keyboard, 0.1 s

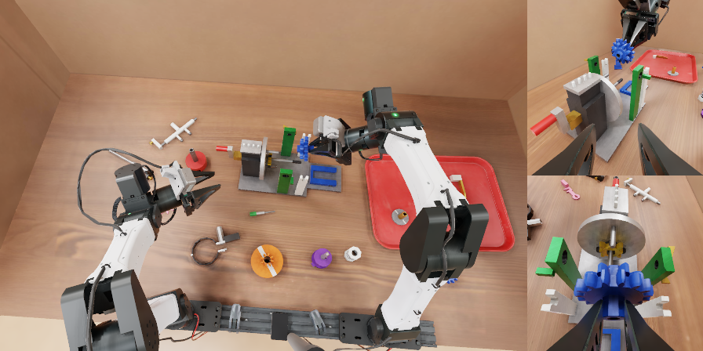R 144 688 377, -76 63 13, 8 -11 99, 18. L -114 687 282, 89 14 44, 45 -1 -89, 36. Camera 868, 1 92 40, 100 -2 0

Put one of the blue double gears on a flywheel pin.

R> a4 f5 w2 j1 x15
